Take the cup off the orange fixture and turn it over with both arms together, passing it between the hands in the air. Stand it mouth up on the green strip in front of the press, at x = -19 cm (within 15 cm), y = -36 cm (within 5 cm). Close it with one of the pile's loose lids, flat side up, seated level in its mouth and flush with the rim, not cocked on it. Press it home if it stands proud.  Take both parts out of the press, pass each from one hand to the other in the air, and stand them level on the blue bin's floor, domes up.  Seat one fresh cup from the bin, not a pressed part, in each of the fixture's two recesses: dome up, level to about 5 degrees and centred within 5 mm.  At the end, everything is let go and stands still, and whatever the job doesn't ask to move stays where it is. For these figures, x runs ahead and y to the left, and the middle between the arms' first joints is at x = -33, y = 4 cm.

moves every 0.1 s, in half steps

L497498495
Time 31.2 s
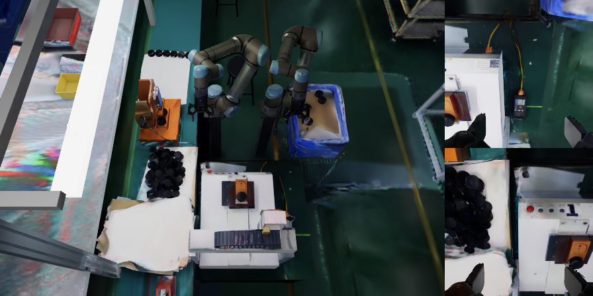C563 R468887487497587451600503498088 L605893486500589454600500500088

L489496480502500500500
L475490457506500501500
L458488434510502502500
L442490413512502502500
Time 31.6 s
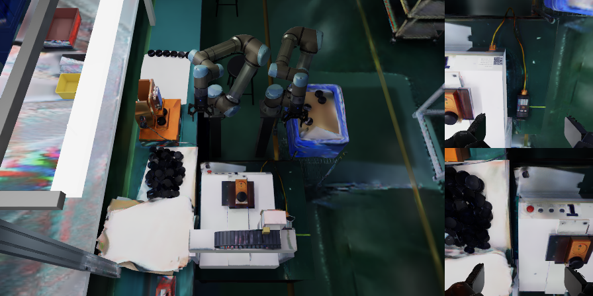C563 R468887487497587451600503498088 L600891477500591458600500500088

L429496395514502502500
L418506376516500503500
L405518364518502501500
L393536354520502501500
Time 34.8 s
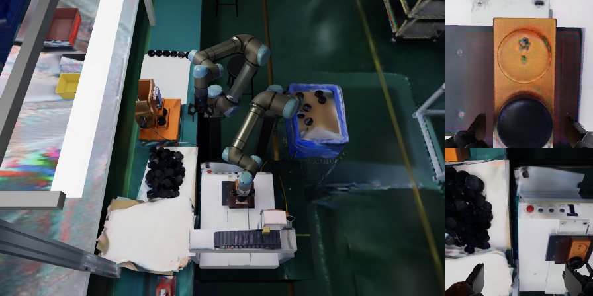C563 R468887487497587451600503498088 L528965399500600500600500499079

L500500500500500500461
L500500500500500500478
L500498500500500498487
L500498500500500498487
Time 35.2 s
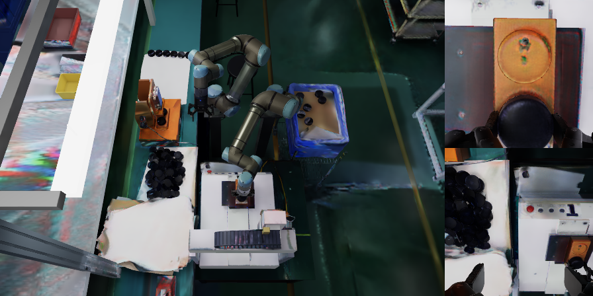C563 R468887487497587451600503498088 L528965399500600500600500499062

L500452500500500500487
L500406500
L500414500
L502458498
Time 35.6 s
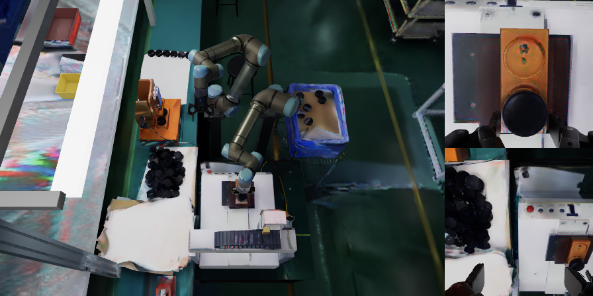C563 R468887487497587451600503498088 L527954399500600500600500499057

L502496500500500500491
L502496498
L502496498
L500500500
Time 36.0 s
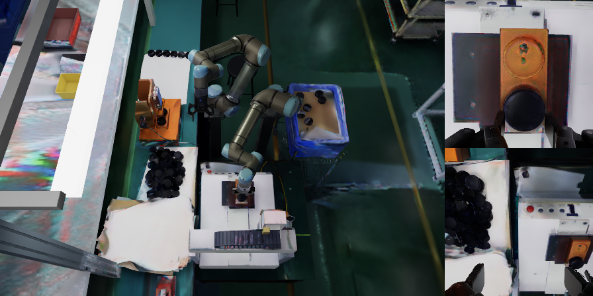C563 R468887487497587451600503498088 L528954399500600500600500499048

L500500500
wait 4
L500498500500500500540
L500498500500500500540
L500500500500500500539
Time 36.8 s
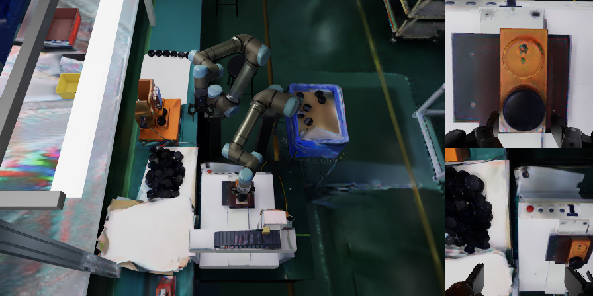C563 R468887487497587451600503498088 L528953399500600500600500499068

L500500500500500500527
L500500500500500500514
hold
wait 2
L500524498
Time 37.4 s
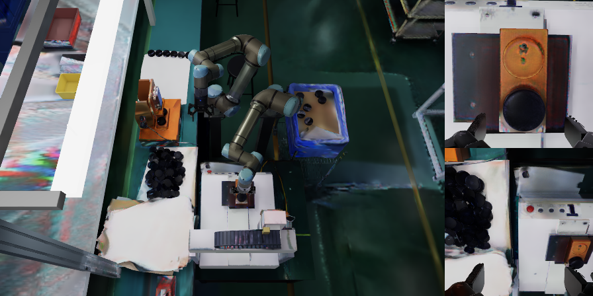C563 R468887487497587451600503498088 L528953399500600500600500499088

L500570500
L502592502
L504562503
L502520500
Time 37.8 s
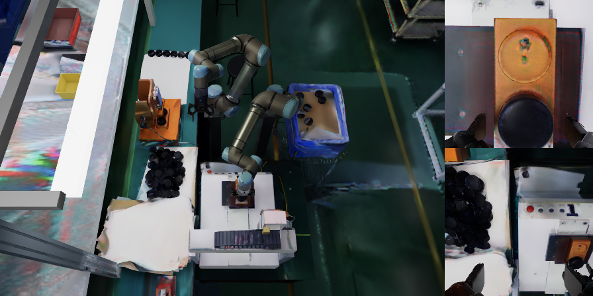C563 R468887487497587451600503498088 L528965399500600500600500499088

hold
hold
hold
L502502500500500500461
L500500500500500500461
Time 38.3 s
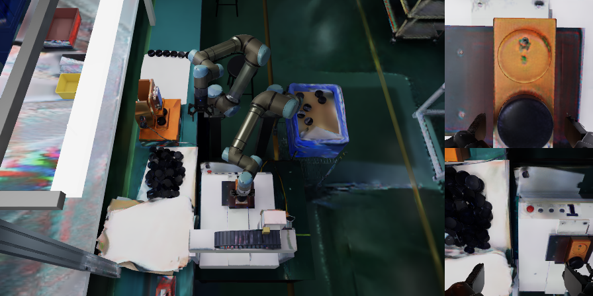C563 R468887487497587451600503498088 L528965399500600500600500499080

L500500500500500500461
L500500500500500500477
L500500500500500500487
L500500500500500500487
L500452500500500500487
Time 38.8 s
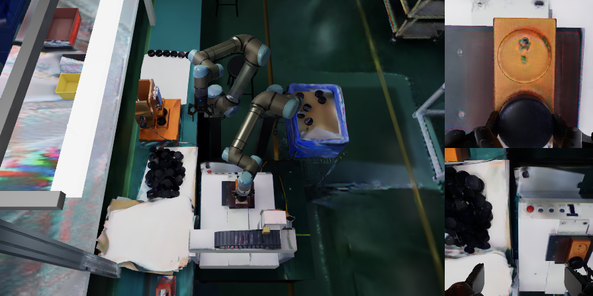C563 R468887487497587451600503498088 L528965399500600500600500499062

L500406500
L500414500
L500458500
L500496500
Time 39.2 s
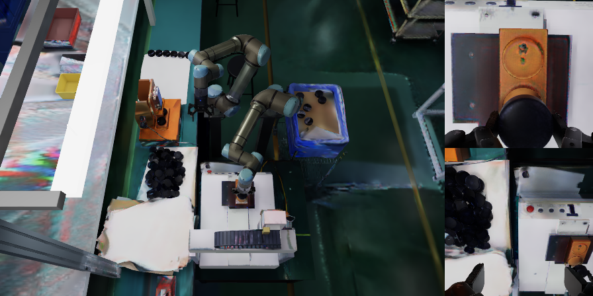C563 R468887487497587451600503498088 L528954399500600500600500499062

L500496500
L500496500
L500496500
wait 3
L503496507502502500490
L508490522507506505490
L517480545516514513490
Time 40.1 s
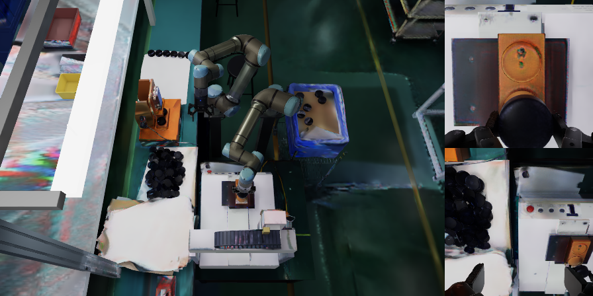C563 R468887487497587451600503498088 L529952402498600503600502497062

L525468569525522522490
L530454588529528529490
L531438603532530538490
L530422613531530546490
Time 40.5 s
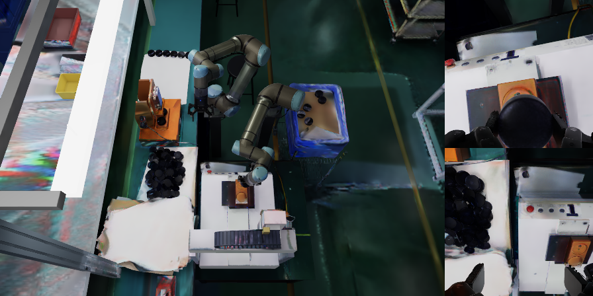C563 R468887487497587451600503498088 L534943418480595523595524482062

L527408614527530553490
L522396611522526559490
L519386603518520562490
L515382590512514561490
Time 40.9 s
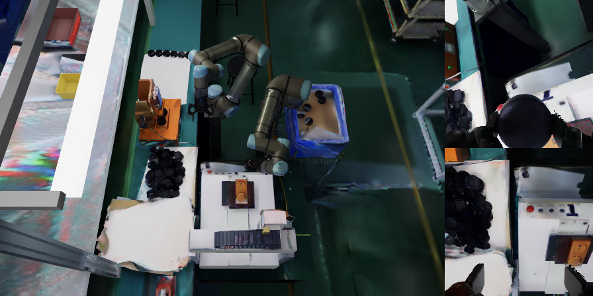C563 R468887487497587451600503498088 L538924438453578540576559474062

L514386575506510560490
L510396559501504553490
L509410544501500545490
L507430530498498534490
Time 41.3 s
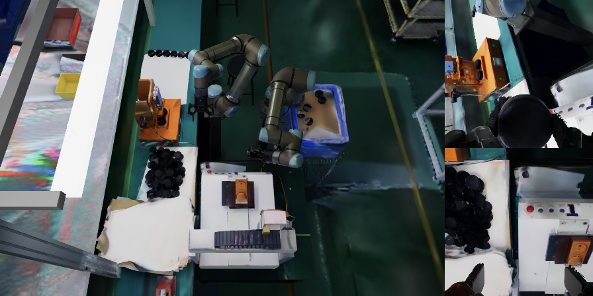C563 R468887487497587451600503498088 L540906448432559543552581473062

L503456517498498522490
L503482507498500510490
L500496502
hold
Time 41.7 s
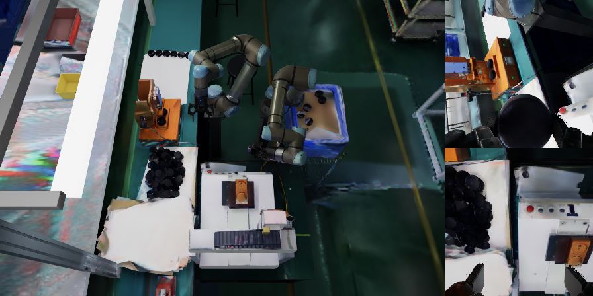C563 R468887487497587451600503498088 L540901450428554542547584472062

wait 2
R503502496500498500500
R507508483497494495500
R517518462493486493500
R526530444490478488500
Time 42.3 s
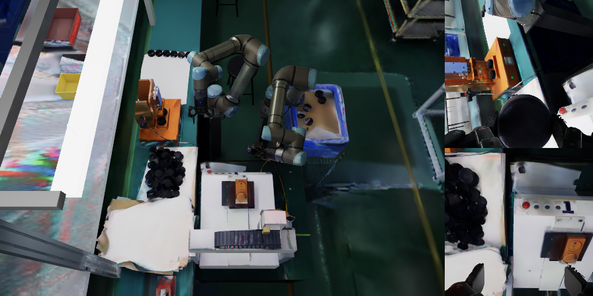C563 R470889483502586449600500504088 L540902450428554542547584472062

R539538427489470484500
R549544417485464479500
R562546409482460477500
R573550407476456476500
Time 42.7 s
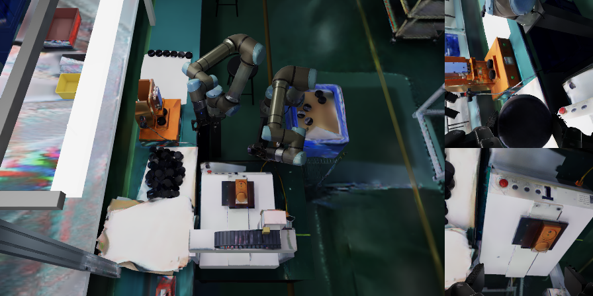C563 R478895470522580444597490524088 L540902450428554543547584472062

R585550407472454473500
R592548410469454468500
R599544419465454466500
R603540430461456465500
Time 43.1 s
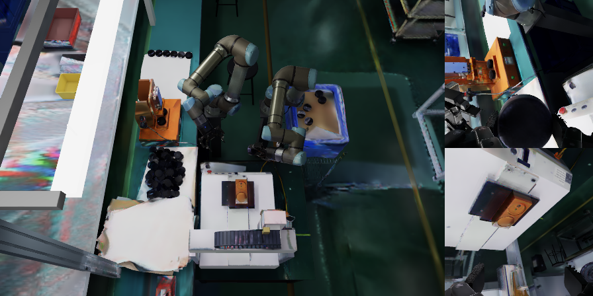C563 R497905452556558441580480557088 L540902450428554542547584472062

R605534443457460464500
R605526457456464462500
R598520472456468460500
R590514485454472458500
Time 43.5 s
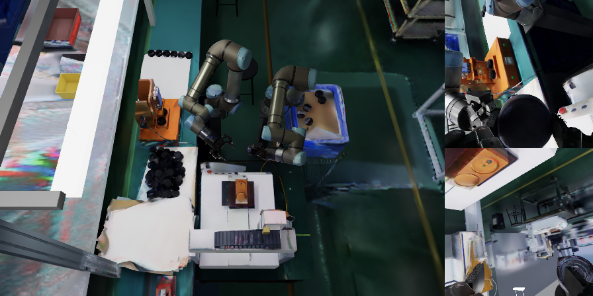C563 R515909445580524445559482578088 L540902450428554543547584472062

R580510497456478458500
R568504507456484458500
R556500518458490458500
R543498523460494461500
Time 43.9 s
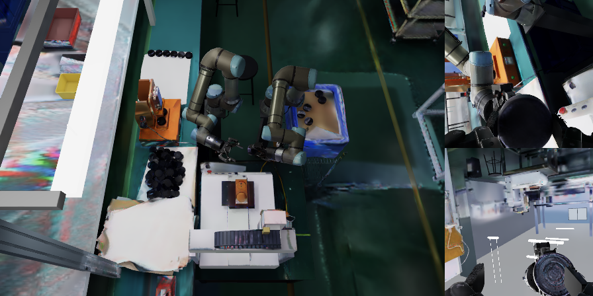C563 R527910446587487452548491588088 L540902450428554543547584472062

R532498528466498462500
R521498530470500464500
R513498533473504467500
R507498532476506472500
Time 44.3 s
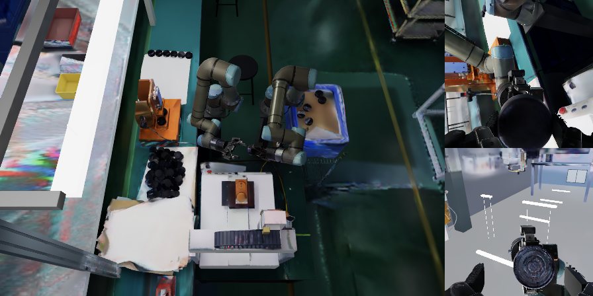C563 R531909452580459456547498588088 L540902450428554543547584472062

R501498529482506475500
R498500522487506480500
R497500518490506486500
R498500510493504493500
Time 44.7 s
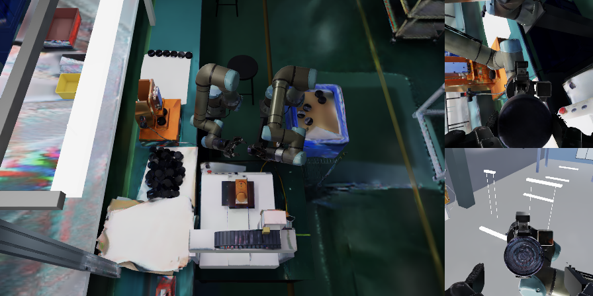C563 R531909456573447457550500586088 L540902450428554543547584472062

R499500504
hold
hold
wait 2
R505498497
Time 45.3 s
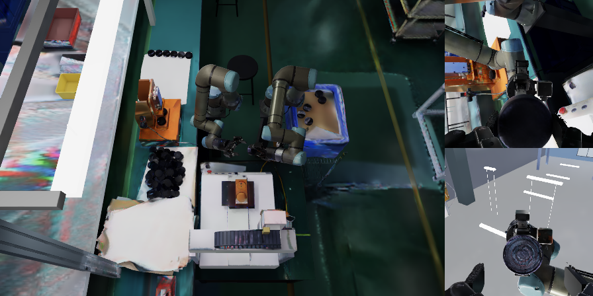C563 R531909456572446458551500586088 L540902450428554543547584472062

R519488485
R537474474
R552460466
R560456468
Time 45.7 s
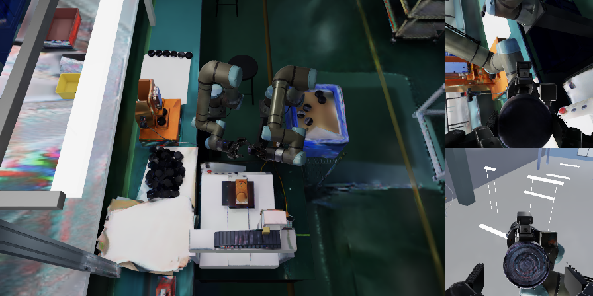C563 R538904451572446458551500586088 L540902450428554543547584472062

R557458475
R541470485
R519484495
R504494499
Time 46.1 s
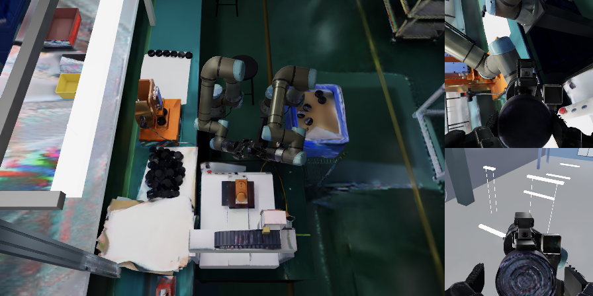C563 R544900448573446458550500586088 L540902450428554543547584472062

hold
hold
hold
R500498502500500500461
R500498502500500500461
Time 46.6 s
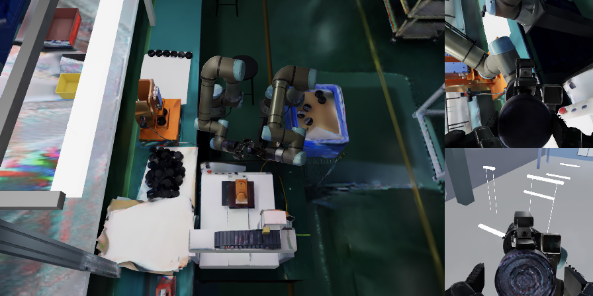C563 R544900448573446458550500586079 L540902450428554543547584472062

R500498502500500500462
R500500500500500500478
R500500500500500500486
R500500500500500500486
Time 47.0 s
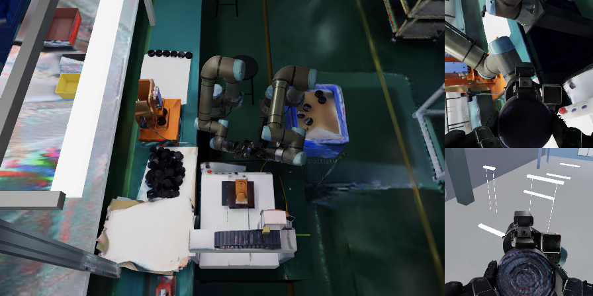C563 R544899448572446458551500586062 L540902450428554543547584472062

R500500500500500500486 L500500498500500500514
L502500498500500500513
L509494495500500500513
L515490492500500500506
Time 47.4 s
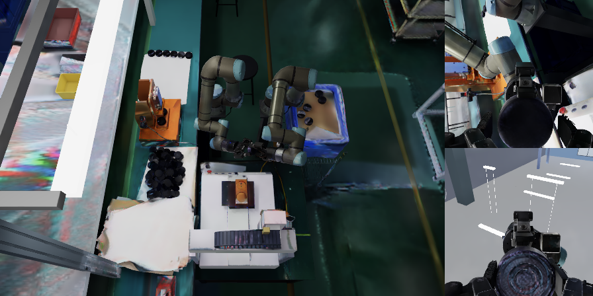C563 R544899448572446458551500586062 L541901450428554543547584472075

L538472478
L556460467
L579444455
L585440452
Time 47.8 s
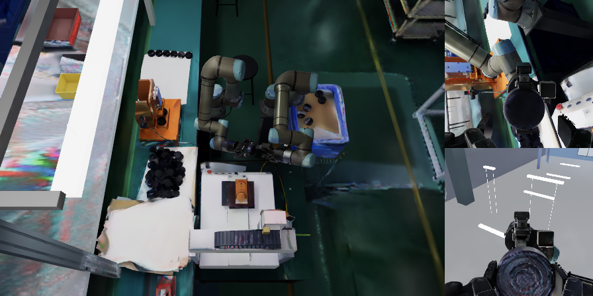C563 R544899448572446458551500586062 L551893443428554543547584472075

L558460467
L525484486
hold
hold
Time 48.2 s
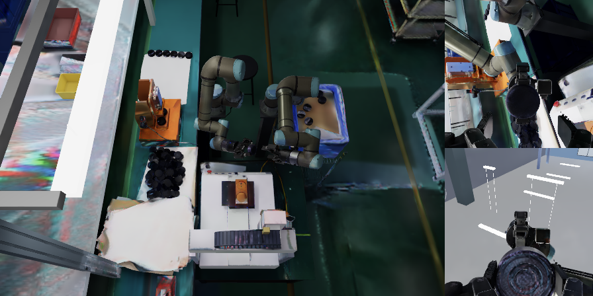C563 R544899448572446458551500586062 L556889440428554543547584472075

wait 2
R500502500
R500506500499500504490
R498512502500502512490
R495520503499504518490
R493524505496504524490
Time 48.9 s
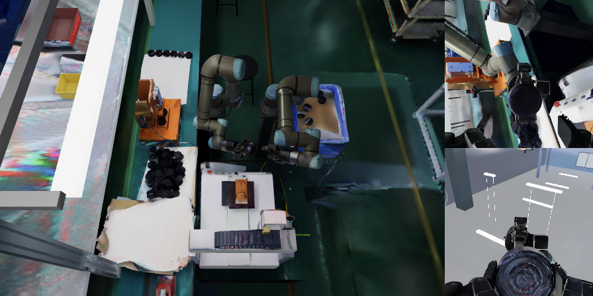C563 R544902449576451457551505586062 L556889440428554543547584472075

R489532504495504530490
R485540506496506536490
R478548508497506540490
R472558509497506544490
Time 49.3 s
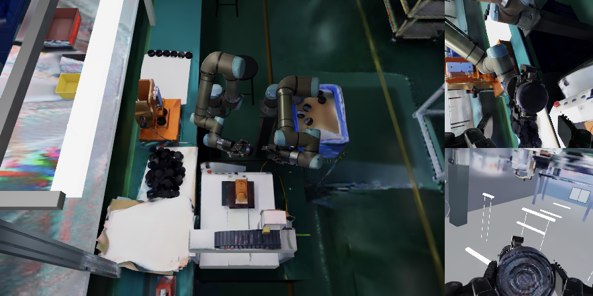C563 R541910450584469456551519584062 L556889440428554543547584472075

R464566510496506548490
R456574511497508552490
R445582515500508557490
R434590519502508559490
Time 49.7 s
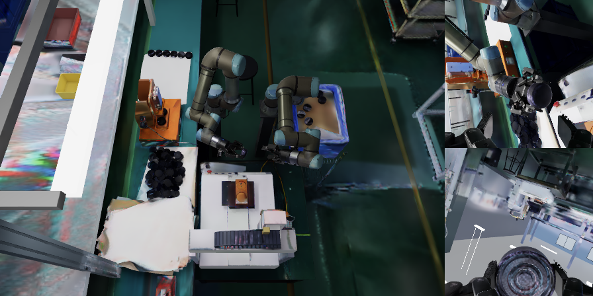C563 R532924452588498452545537581062 L556889440428554543547584472075

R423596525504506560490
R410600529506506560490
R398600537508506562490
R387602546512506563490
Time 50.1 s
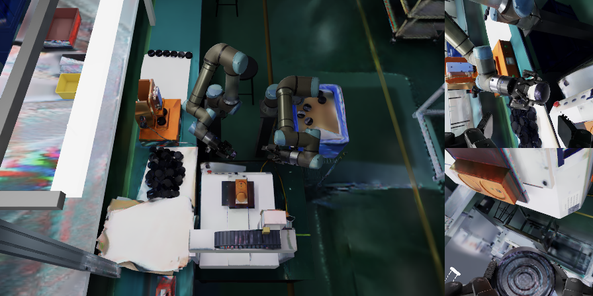C563 R515942458580534450531549582062 L556889440428554543547584472075

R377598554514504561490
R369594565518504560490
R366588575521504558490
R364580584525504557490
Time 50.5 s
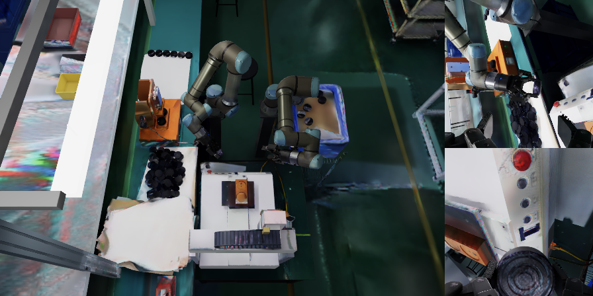C563 R495958469562563453516549586062 L556889440428554543547584472075

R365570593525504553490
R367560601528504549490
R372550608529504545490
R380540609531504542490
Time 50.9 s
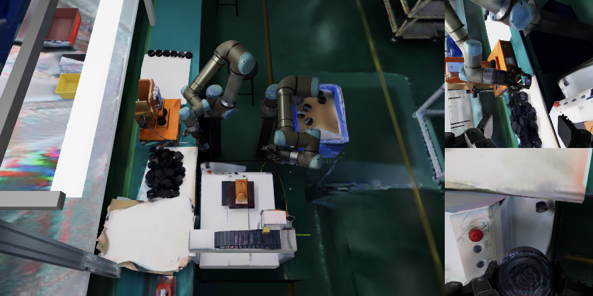C563 R467970489533588467503534594062 L556889440428554543547584472075

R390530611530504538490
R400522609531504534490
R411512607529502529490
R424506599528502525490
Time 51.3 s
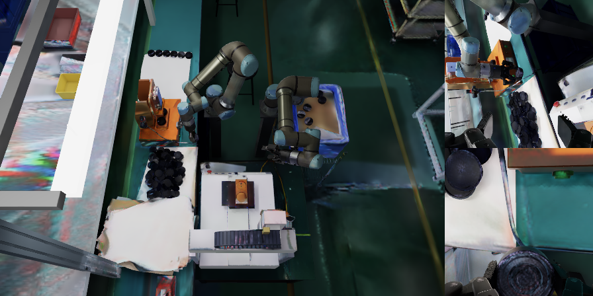C563 R449974509512598485499515599062 L556889440428554543547584472075

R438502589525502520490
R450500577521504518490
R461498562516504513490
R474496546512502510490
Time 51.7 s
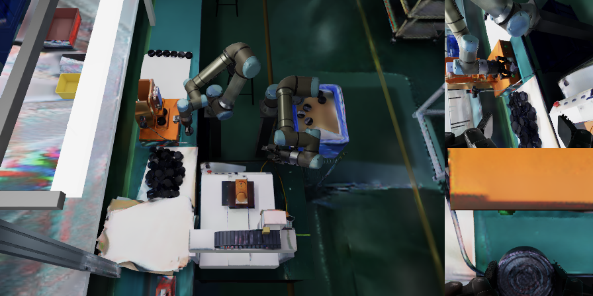C563 R440974523502600498500502600062 L556889440428554543547584472075

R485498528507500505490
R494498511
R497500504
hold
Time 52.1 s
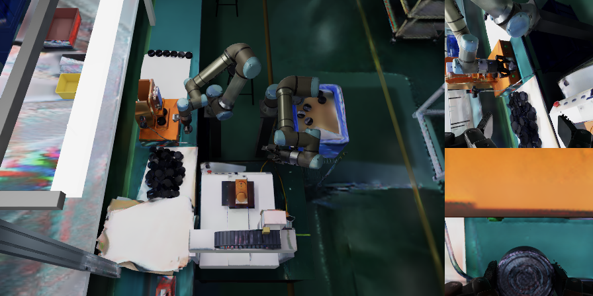C563 R439973525500600500500500600062 L556889440428554543547584472075

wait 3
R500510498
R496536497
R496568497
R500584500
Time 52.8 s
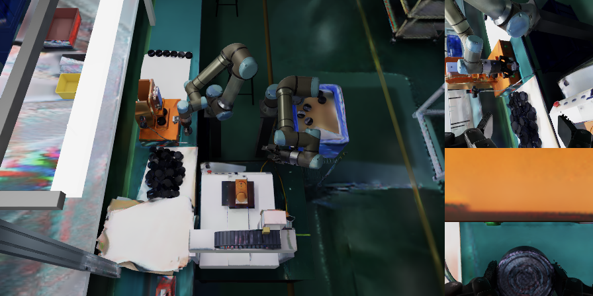C563 R438981525500600500500500600062 L556889440428554543547584472075

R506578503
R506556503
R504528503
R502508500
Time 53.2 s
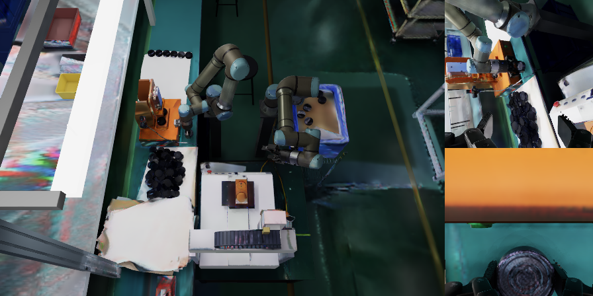C563 R439990525500600500500500600062 L556889440428554543547584472075

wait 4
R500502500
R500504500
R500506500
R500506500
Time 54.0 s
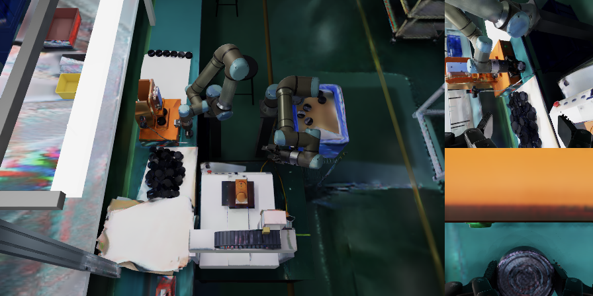C563 R439991525500600500500500600062 L556889440428554543547584472075

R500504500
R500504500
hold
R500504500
